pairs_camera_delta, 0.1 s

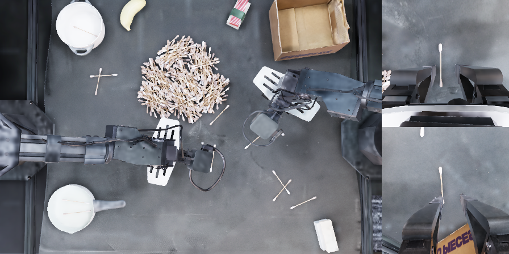R 212 -74 812, -1 4 100, -80 -60 1, 21. L -71 58 845, 0 5 100, -20 98 -5, 28. Camera 858, -1 -5 -100

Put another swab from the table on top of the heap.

R: position x=+12 y=+9 z=+30 rotation rx=-0.5 ry=+1.4 rz=-2.2 grip=+1 | L: position x=-1 y=-4 z=+2 rotation rx=+0.1 ry=-0.3 rz=-0.4 grip=+1
